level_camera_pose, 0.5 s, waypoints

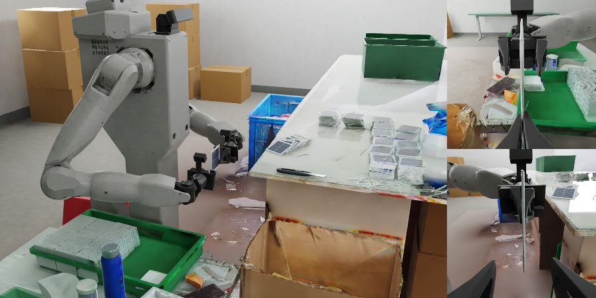R -57 710 1690, 34 1 94, 94 2 -34, 50. L -17 707 1796, -34 8 -94, -94 -1 34, 2. Camera 753, 0 34 94, 100 0 0
R486678672534501594594502466050 L496677699466508406406499534002

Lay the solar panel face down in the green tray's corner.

R490676681534500594594500466000 L497677700466510406406500534000
